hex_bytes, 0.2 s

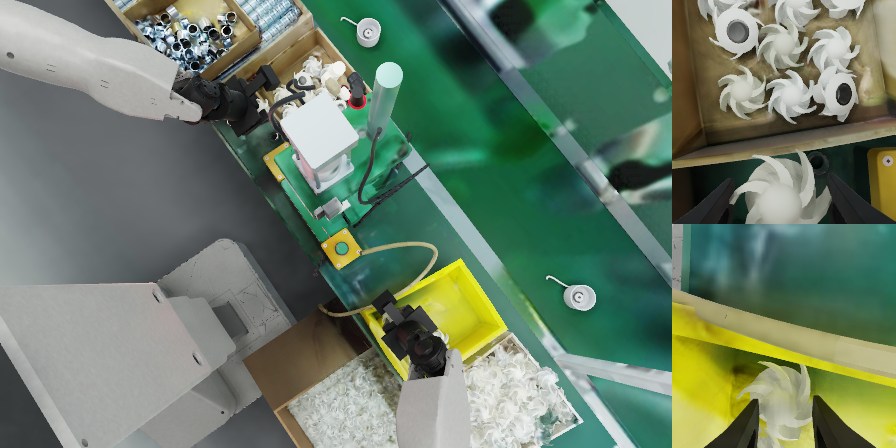R 122 1076 -86, -23 93 29, 77 -1 64, 29. L -167 1008 357, 39 89 24, 52 0 -86, 51. Camera 1117, -1 99 11, 100 1 0

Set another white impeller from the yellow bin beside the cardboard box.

7F980481A7FB80D80FFFF9307EE7D47FB7F580BE48
